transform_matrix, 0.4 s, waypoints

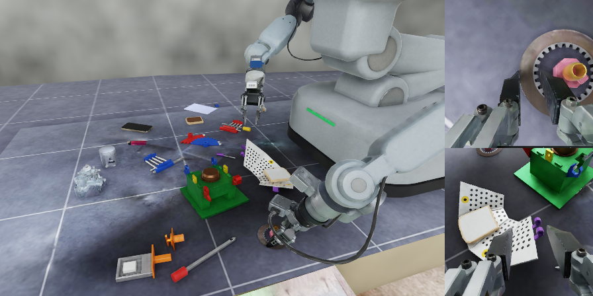R 241 -130 171, 34 63 -70, 88 -47 0, 37. L 352 285 12, 31 -40 -86, -79 -62 1, 21. Camera 642 747 584, -28 -83 -48, -95 31 0
right matrix: 0.330 0.881 0.339 0.241 0.619 -0.473 0.627 -0.130 0.713 0.003 -0.702 0.171; gripper: 0.037
left matrix: 0.535 -0.786 0.309 0.352 -0.675 -0.618 -0.404 0.285 0.508 0.007 -0.861 0.012; gripper: 0.021

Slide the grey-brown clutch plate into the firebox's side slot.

right matrix: 0.330 0.881 0.339 0.241 0.620 -0.473 0.626 -0.130 0.712 0.003 -0.702 0.171; gripper: 0.036
left matrix: 0.536 -0.786 0.309 0.352 -0.675 -0.619 -0.403 0.285 0.508 0.007 -0.861 0.017; gripper: 0.000
